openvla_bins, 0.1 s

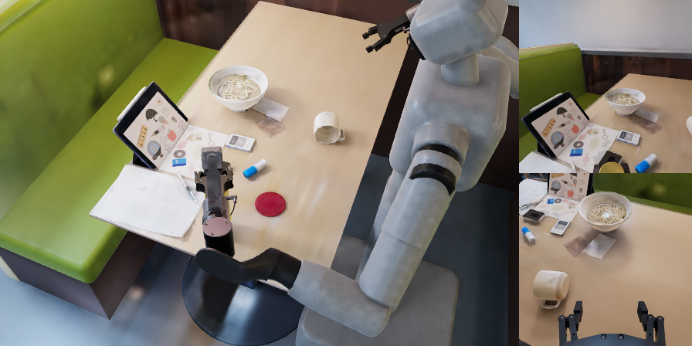R 349 -420 1479, -82 38 43, 1 -74 68, 71. L -113 -7 1135, -11 -57 81, 99 -9 8, 30. Camera 1090, 0 -66 -75

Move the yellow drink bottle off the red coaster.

128 128 128 128 128 128 255 124 133 130 127 126 128 0
